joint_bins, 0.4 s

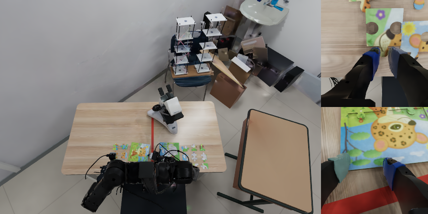R joints 11 24 -67 58 7 15 28, 179 41 15, 25 84 -49, 96 -28 1, 40. L joints 38 -40 1 103 -38 9 35, 127 262 37, 35 -1 -94, -2 -100 1, 11. Camera -155 -47 1329, 51 -1 -86, 0 -100 1

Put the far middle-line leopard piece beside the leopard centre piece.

128 128 128 128 128 128 127 100 130 128 126 112 126 119 116 13
